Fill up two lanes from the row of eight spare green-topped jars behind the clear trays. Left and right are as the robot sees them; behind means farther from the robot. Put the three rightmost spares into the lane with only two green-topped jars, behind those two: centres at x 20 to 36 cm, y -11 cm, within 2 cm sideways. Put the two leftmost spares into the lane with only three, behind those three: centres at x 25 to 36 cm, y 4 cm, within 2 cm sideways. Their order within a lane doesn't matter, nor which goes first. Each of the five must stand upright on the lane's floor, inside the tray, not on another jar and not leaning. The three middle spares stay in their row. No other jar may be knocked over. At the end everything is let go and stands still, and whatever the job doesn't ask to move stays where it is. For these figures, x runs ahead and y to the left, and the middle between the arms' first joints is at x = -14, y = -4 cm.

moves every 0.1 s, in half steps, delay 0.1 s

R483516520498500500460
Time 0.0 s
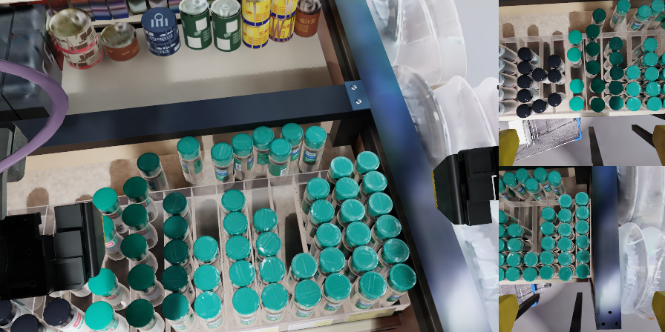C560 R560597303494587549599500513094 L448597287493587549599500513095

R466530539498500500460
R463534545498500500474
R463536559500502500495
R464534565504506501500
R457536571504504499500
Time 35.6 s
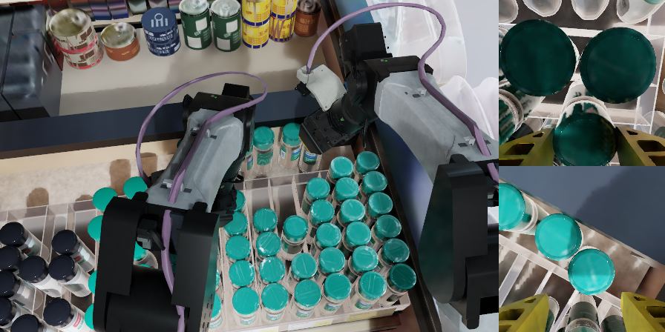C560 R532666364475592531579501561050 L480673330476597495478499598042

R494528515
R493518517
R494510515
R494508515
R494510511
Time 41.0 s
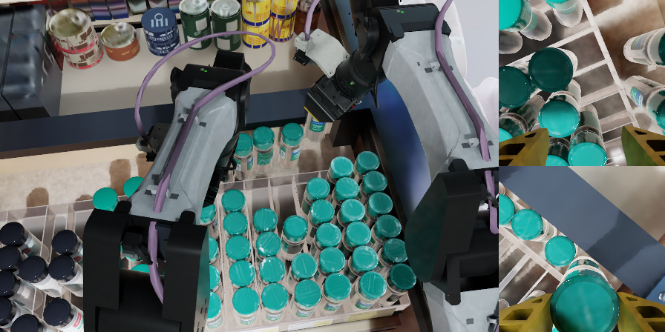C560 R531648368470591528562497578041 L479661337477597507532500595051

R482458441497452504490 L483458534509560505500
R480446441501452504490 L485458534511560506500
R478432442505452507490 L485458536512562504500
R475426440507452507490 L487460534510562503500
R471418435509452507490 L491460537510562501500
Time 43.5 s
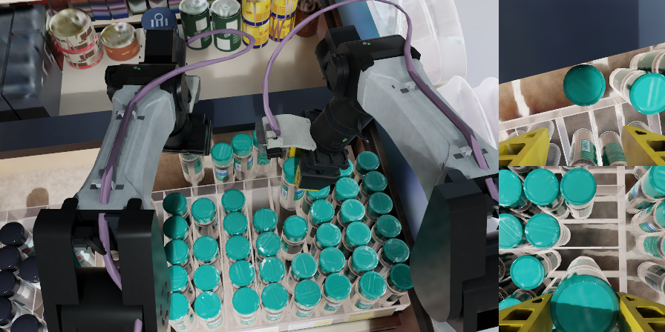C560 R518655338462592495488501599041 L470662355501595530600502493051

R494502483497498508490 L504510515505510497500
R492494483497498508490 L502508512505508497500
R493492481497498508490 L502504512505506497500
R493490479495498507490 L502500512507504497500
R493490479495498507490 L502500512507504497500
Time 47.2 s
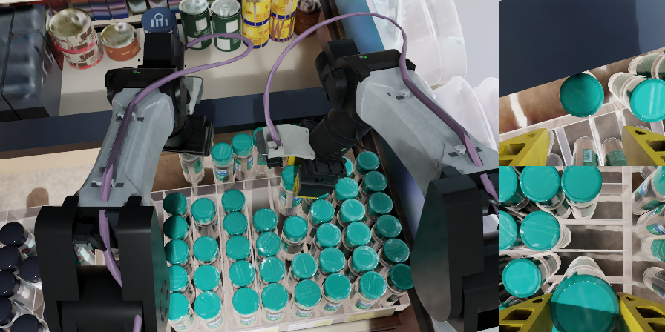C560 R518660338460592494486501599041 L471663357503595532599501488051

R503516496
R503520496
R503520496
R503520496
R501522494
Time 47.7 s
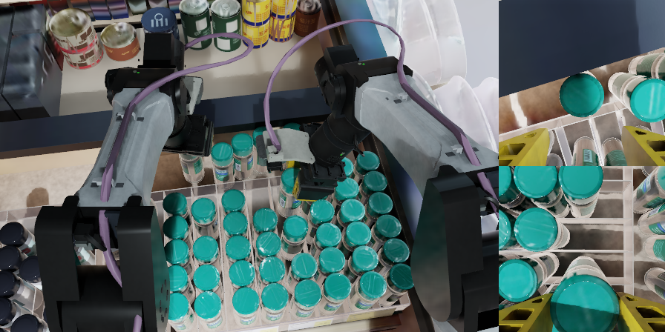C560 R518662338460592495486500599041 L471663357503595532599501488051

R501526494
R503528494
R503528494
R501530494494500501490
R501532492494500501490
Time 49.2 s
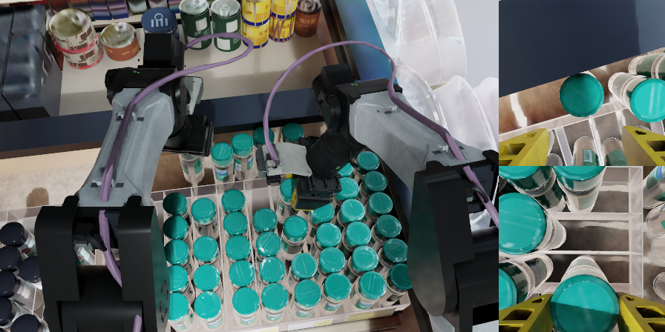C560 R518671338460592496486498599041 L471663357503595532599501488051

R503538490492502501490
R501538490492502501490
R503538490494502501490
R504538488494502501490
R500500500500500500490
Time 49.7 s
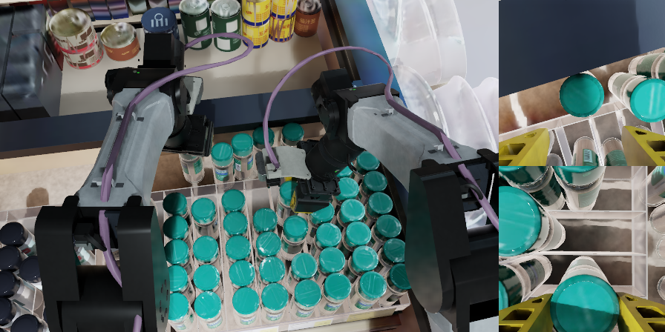C560 R518673338459591495486499599041 L471663357503595532599501488051

hold
hold
hold
L499514506502500498500
R504502501 L498528514506500499500
L499538518506500499500
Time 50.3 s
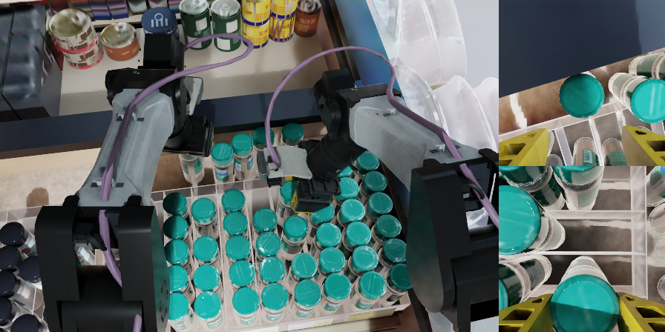C560 R518673338459591495486499599041 L471665357503595532599500488051

L501536522506500499500
L502526525506500499500
L503518521506500499500
L503510521506500499500
L501506518508500499500
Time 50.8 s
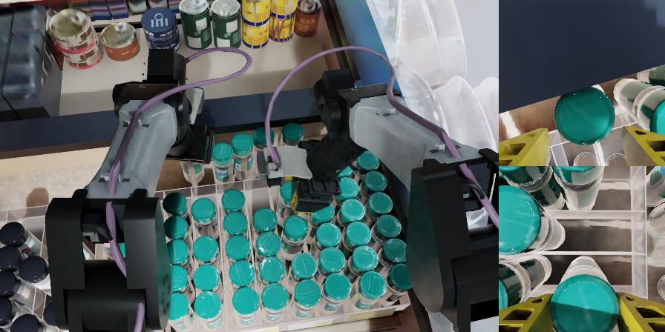C560 R518673338459591495486499599041 L470672359503594533599500489051

L501508518506500499500
L502508516506500499500
L502510514
L502504512
L503498510
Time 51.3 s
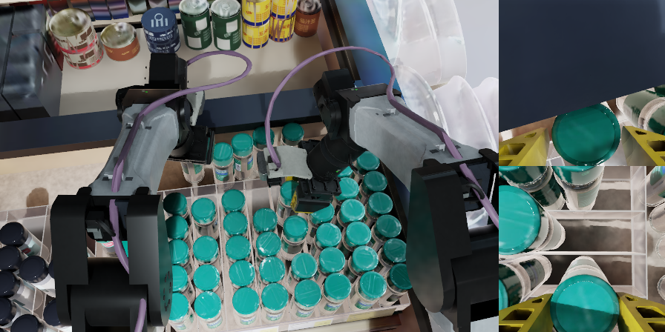C560 R518673338459591495486499599041 L470675361503594534599501489051

L503494508
L503494508
L501494508
L503494508
L503494508
L503494508
L503494508
L503494508
L503494508
L503494507
L503494507
L501494506
L501492506
L501494506
L501494506
L501494504
L501494506
L501494504
L501494504
L501494504
L501494504
L501494504
L501494504
R500500500500500502514 L501494504502500500477
R500500500500500502510 L501494504502500500477
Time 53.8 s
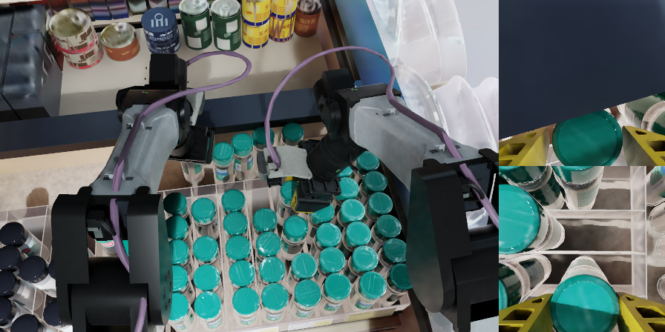C560 R518674338460591495486499599043 L470675361504594535599500489041

R500500500500500502507 L501494504502500500487
R494500497 L501494504502500500488
R492498497 L501494504502500500488
R492498497 L501494504
R494498497 L501494504
R492468499 L501494504
R492438501 L501494504
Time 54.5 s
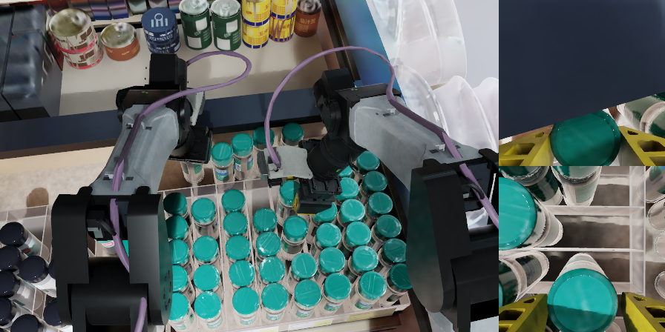C560 R519674339461592496486498599051 L470675361504594535599500489041

R492432503 L501494504
R494426497495512503500 L501482504
R496424489493524503500 L502472502
R497426493493540503500 L502456502
R497422508495550505500 L502442500
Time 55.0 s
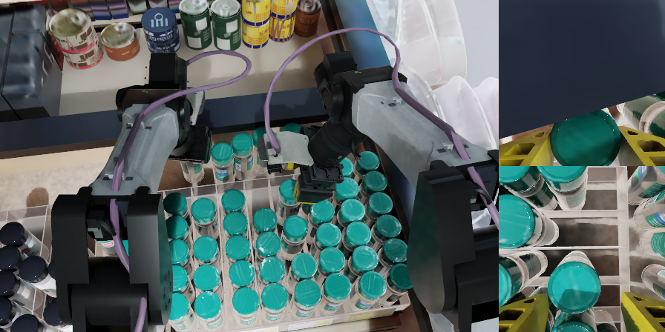C560 R519665341462592498492499600051 L470674361504594535599500489041

R499432518497556506500 L502428500
R498446526497560506500 L502420498
R499456532497560506500 L502410498504504501490
R498458540499562506500 L502404498504506501490
R499456546503562507500 L503400496504510501490
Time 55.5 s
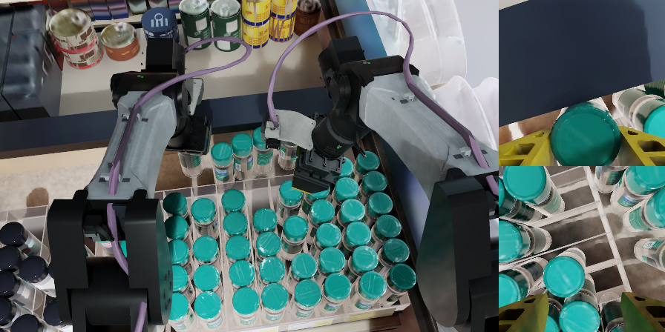C560 R520660344465593507525502597051 L471666361504594533599500488041

R496456552505562507500 L503400494506514499490
R498462552505562507500 L507414481506516499490
R496466552505562507500 L511426465504518499490
R494474552505562507500 L515432450504518501490
R492482551503560505500 L521428442506518499490
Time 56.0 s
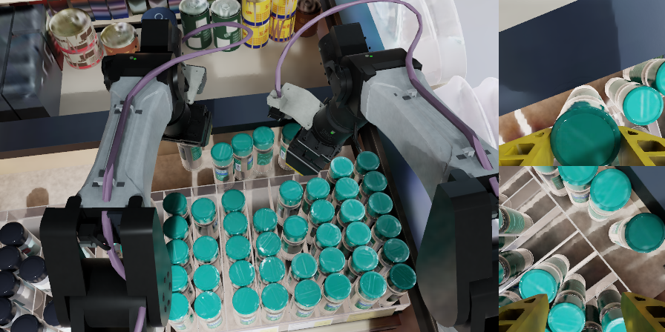C560 R522657352471594519557501582051 L472660357507595530598499480041

R492492551503560505500 L524430445512518500490
R494502552501560506500 L527436455516516498490
R498516544499558506500 L528448464516512498490
R498520540499554506500 L528456472516508498490
R495514534499546506500 L525460479516506498490
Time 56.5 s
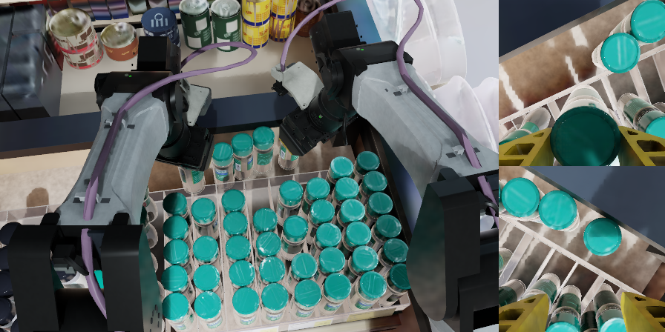C560 R524658359481594528581499559051 L474658346509596528597499474041

R491512533503536507500 L518464487516504498490
R490510529503528507500 L513462496516504498490
R490514525503522507500 L510462499516502498490
R488516525503520507500 L510462499514502498490
R488516525503518507500 L510464497514502498490
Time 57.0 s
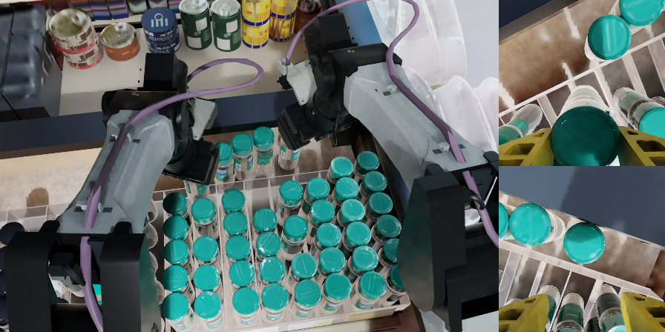C560 R524660362486595529589499545051 L475660343509595529596499473041

R486514524505516505500 L510462497514502498490
R486510524505512505500 L510460497514502498490
R485504520505508507500 L512456502512502498490
R485500518505506507500 L512452504512502498490
R486500514505504507500 L512450504512502498490
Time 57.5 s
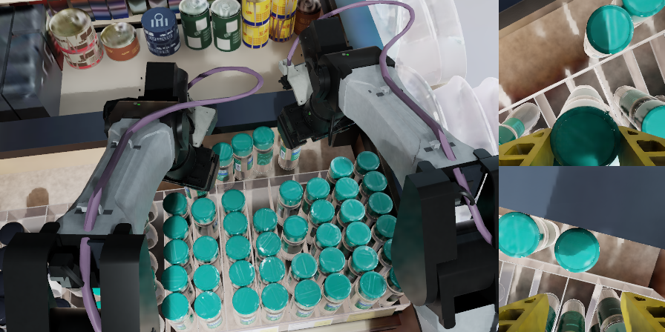C560 R525663363488595530592499540051 L475662342509595529596499473041

R486500514505504507500 L512450504512502498490
R486500514505504507500 L512450504512504498490
R486500512503504507500 L512450504512504500490
R486500512503504507500 L512450504512502498490
R486500512503502505500 L512450504512502498490
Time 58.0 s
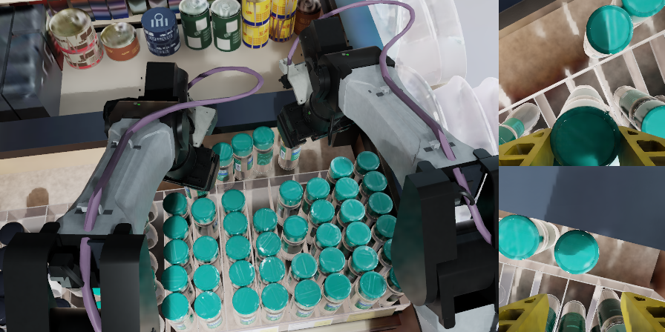C560 R524662364488594531592499539051 L475662342509595529596499473041

R486502510503502505500 L510450503512502498490
R486502510503502505500 L510450503512502498490
R487502508503502507500 L510450503512502498490
R487504508503502507500 L510450503512502500490
R487504508503502507500 L510450503512502498490
R487504508503502505500 L510456503512502500490
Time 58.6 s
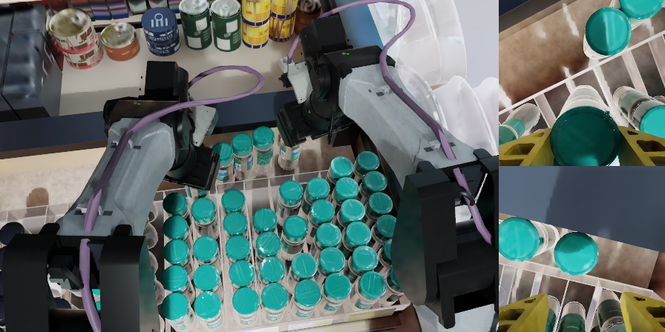C560 R524662364488594531592499539051 L476660342509595531596499473041

R487504508501502504500 L508464501510502499490
R487504508501502504500 L506472501508502499490
R487504508501502506500 L506472499506502499490
R487504506501502506500 L506472499506502499490
R487504506501502506500 L506472499506502499490
R487504506501502506500 L506472499506502499490
R487504506 L506472499506502499490
R487504506 L506472499506502499490
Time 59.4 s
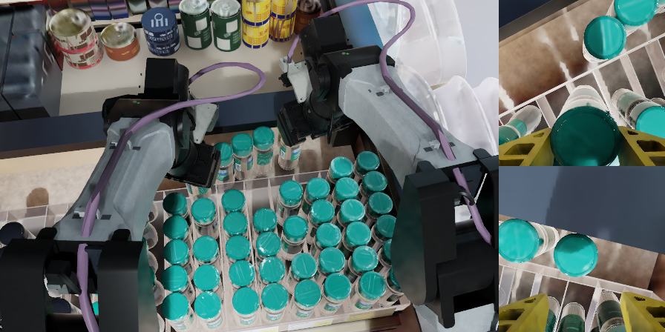C560 R524662364488594532592499539051 L476659342510594532596500472041

R487504506 L504474499506502499490
R487504506 L504482499
R487504506 L502492500
R489502506
R491498507 L502504500
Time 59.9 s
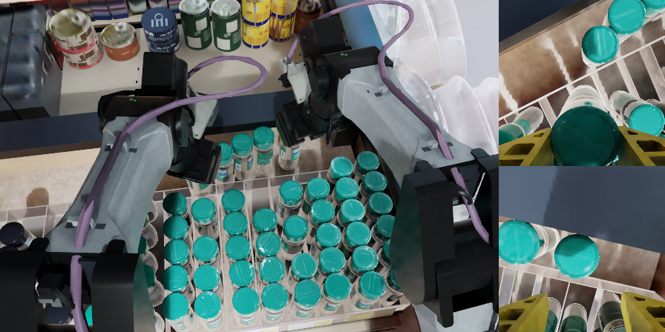C560 R524663364488594531592500538051 L477655342510593535596500472042

R493494505 L502504500
R495494505 L500504500
R497494504 L500504500
R497494504 L500504500
R497496504 L501508494
R497494504 L501512490
R497494504 L502514486
R497494504 L503508490
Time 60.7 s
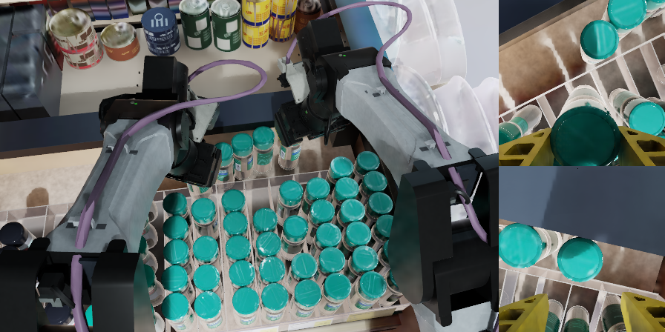C560 R523663365487594532593500538051 L477658340510594533596499472042

R497496504 L502506498
R498496502 L502506502
R498496502 L501510504
L502514502
L502514502
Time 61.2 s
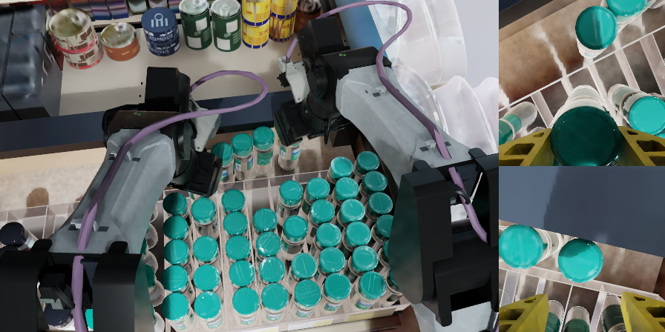C560 R523663365487594532593500538051 L477660339510594533596499472041

L502516502
L500516502
L500516502
L500518502
L500520502
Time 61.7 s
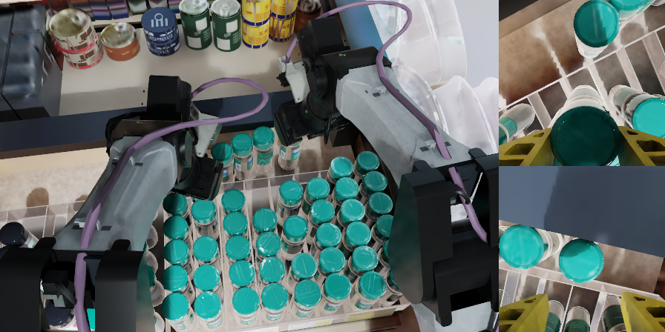C560 R523663365486594532592501538051 L477663339511593534596500471041

L500522502
L500524502
L500526502
L500528502
L500532502
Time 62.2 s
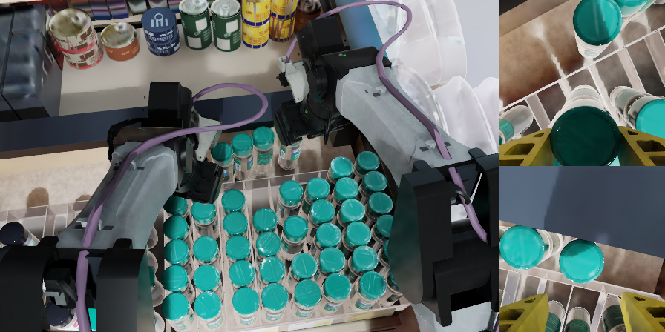C560 R523663365486594532592501538051 L477665339511593535596500471041

L500534502
L500538502
L500542502
L500546500
L500550500
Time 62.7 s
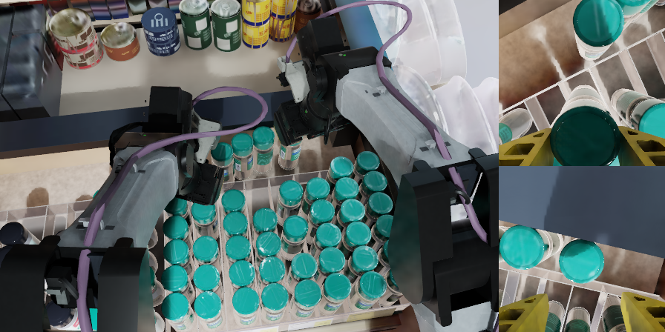C560 R523663365486594532592501538051 L477666339511592537596500471041

L500554498494498501490
L500554498494498501490
L501556496494500501490
L499556496494500501490
L496556497494498501490
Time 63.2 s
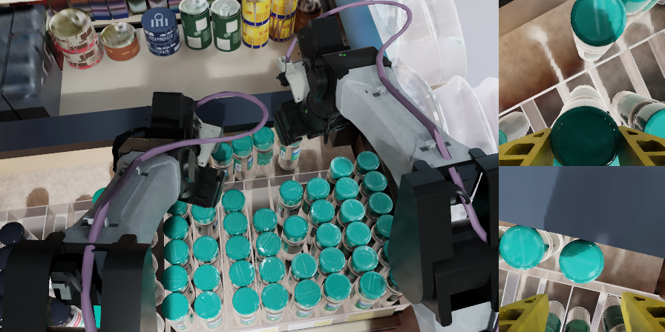C560 R523663365486594532592501538051 L478669339511592538596501471041

L496558497492498501490
L496558497494498501490
L497558495494498501490
L497556495494498501490
L496556497494498501490
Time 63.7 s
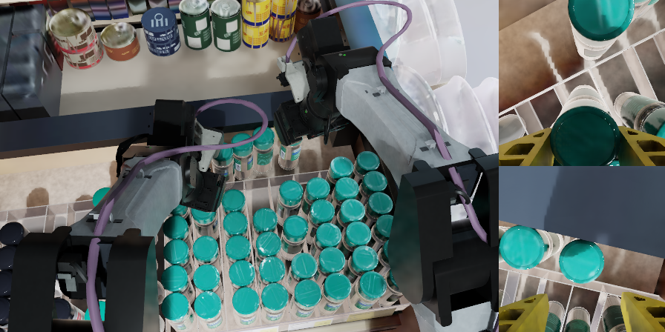C560 R523663365486594532592501538051 L478673340511592538596501471041

L497558495492498501490
L497562492492498501490
L498564488490498501490
L496566487490498503490
L500500500500500500490
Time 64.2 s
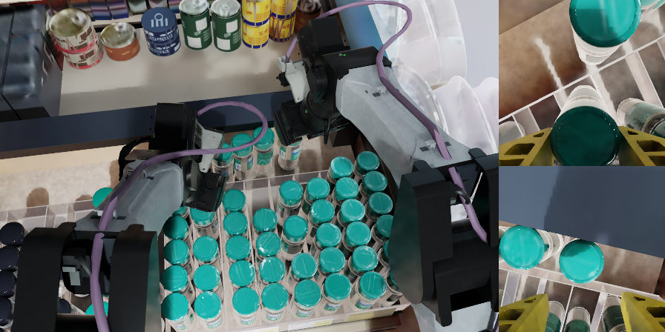C560 R523663365486594532592501538051 L478674341511591540596501471042

L500500500
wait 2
R495512505
R488526510
R487538516
R490552515
R497560510
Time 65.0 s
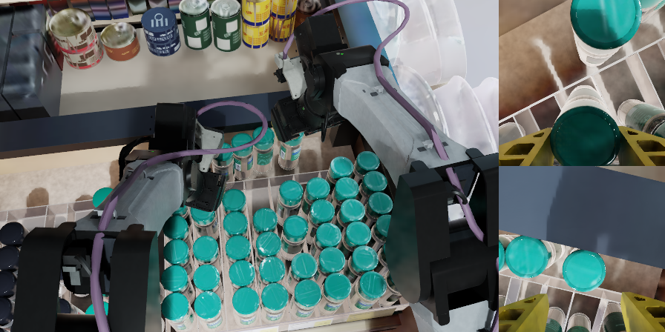C560 R521663368485593535592500539051 L478674341511591540596501471042

R499558506494502497500
R501548506
R501542508
R501540508
R499542508
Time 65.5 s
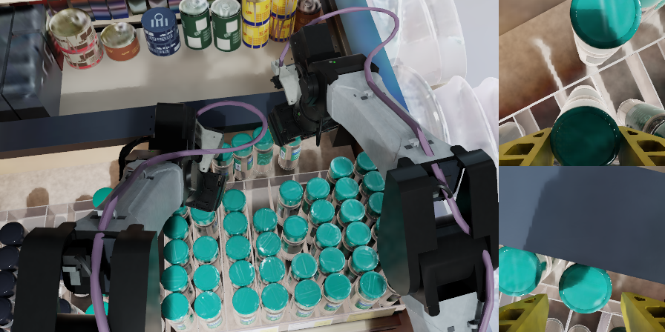C560 R520668369485593534592500539051 L478674341511591540596501471042

R501540504
R502536500
R502532498
R502528498
R503528496
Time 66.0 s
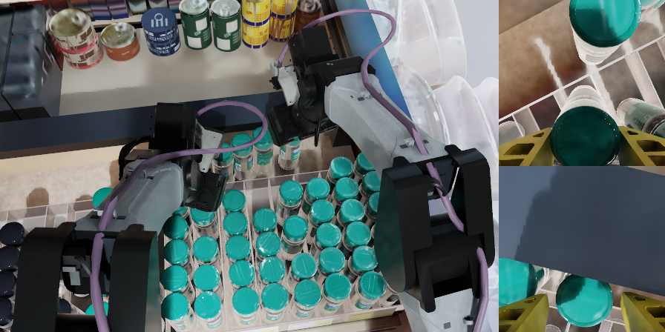C560 R520670370485593534592500539051 L478674341511591539596501471042

R503530496
R503530494494502497500
R503530494494502497500
R503530494494502497500
R503530494494502497500
R503530494494502497500
R505528495
R505520497
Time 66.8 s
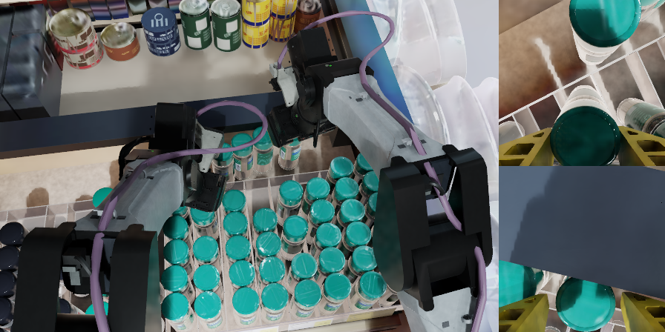C560 R520672370485593533592501539051 L478674341511591539596501471042

R504510499
R504504501
R502502500
R502502498
hold
R502502498
hold
R502502498
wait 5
R502502498500500500477 L500502500500500500514
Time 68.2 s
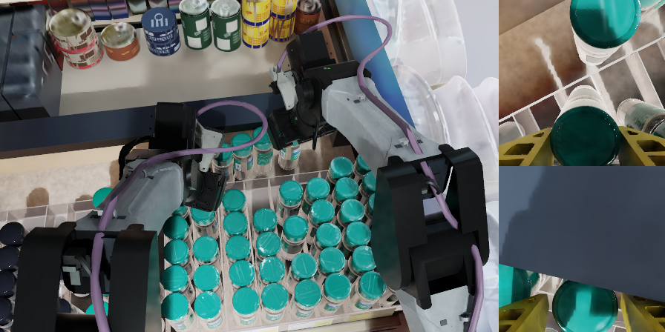C560 R520673370486594533592501538051 L478674341511591539596501471042

R500502498500500500477 L500502500500500500509
R500502498500500500487 L500502500500500500506
R502502498500500500487 L501504496
R502502498500500500487 L499506494
L499506494
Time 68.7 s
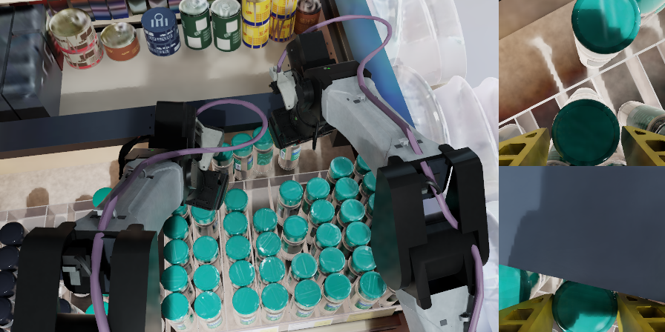C560 R520673370486593533592500538041 L478674342511591540596501471050

L499506494
L501490496
L500474498
R501472496 L500452500
R501440494 L500432498
R503400494498502500490 L493420491
R501360494500504500490 L485412482
R500344502508508503490 L472414474
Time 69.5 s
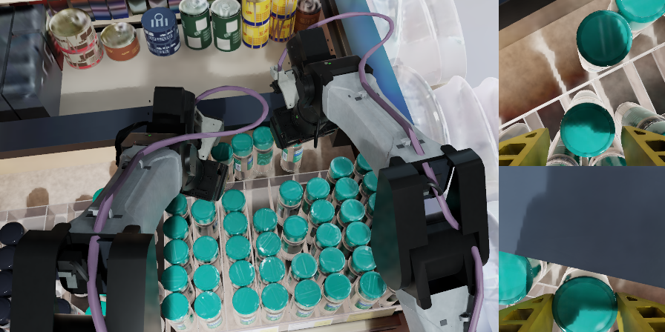C560 R521666369487594531593500537041 L478667343511591539596501471050

R501360490508512503490 L462420472
R504380488510512503490 L453434473
R502370484512514504490 L448446472
R503352480516514504490 L450452470
R501342480519514505490 L454452471
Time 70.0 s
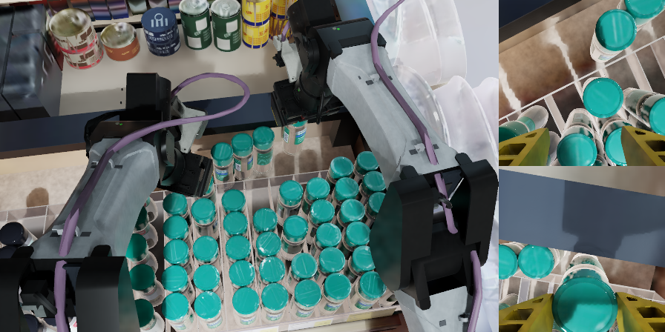C560 R521653368489594531595501531041 L470659340511592538596500472050

R500360484519510505490 L469458477
R491396462512512504490 L462464470
R485434439500516500490 L453468465
R484452441496514499490 L457470465
R483478449502508500490 L453470463
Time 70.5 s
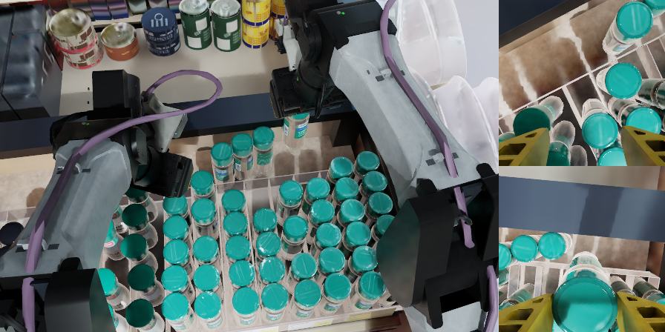C560 R518644360492595531597500524041 L462655338511591540596501472050

R492496458508506503490 L461474464
R500504462510506501490 L463476462
R497476492518504505490 L470478467
R490466515525502508490 L474480468
R489464517525502508490 L480480469
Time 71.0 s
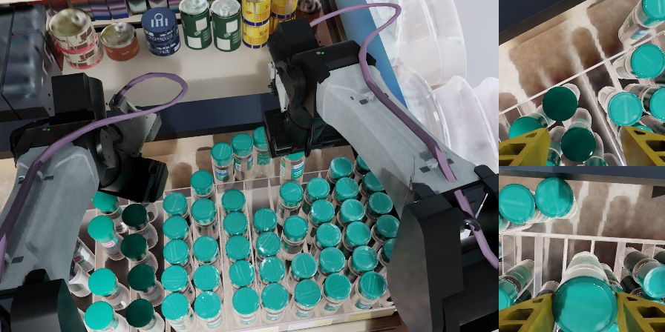C560 R517655351495597525597499523041 L455654335511591540596501472050

R492468511521502507490 L480480469
R492466511519502505490 L480480473
R492462513518500505490 L482480473
R494458511518500505490 L486480474
R494456511518500505490 L488480474
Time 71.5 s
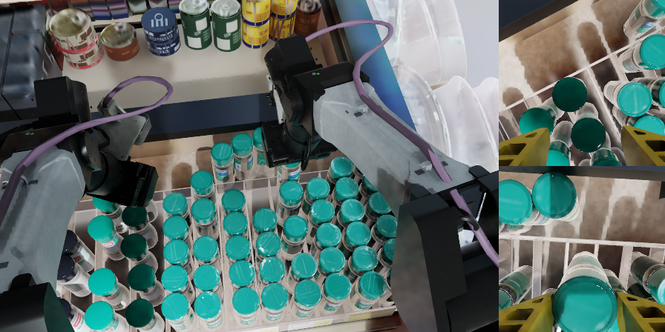C560 R517660350494596527598499522041 L452653333511591539596501471050

R495458509516502504490 L489480476
R495458509516502504490 L489480476
R495456509516500504490 L489480476
R497452510516500504490 L493480477
R496446512516500504490 L495480479
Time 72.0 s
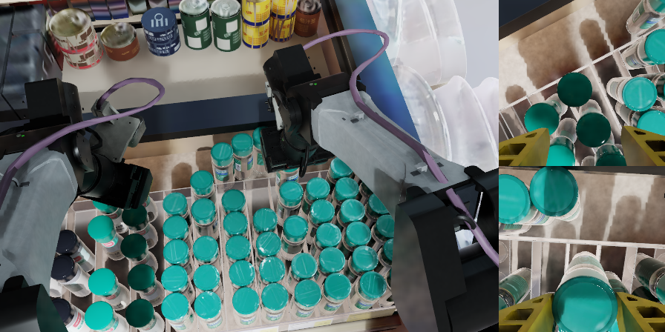C560 R516663349494596528598500522041 L450653332511591539596501471050

R498444512514500504490 L497480479
R498444512514500504490 L499480480
R499444510514500504490 L499480480
R499444510514500504490 L497480479
R499444510514500504490 L497482479
R498444512514500504490 L497482479
R498444512514500504490 L497482479
R499448510512500504490 L497482479
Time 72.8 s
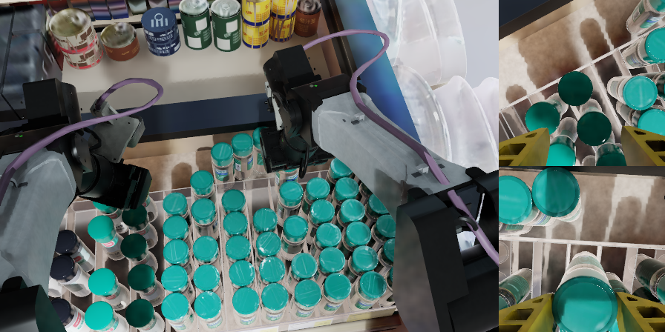C560 R516661349493595530598500522041 L450653332511591539596501471050

R501458510510500503490 L497482479
R501464508508500501490 L497482479
R501464508508500501490 L498482484
R501464508508500501490 L499490492
R501464508508500501490 L501500496
